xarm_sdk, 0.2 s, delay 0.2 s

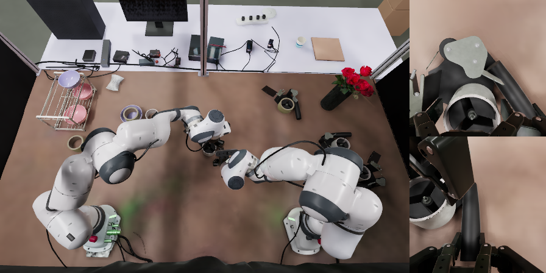R 341 -113 26, 56 7 -83, 11 -99 0, 32. L 419 -42 49, -2 2 -100, -46 -89 -1, 87. Camera 3 3 1182, 38 -1 -92, 1 -100 1
right.set_servo_cartesian([340.8, -113.3, 26.4, -179.7, -34.1, 6.2])
right.set_gripper_position(314)
left.set_servo_cartesian([418.8, -42.1, 49.1, -179.5, 1.3, -27.2])
left.set_gripper_position(849)

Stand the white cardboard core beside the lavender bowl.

right.set_servo_cartesian([341.1, -113.4, 26.5, -179.8, -34.2, 6.2])
right.set_gripper_position(0)
left.set_servo_cartesian([403.4, -35.1, 36.8, -179.6, 0.0, -27.1])
left.set_gripper_position(850)
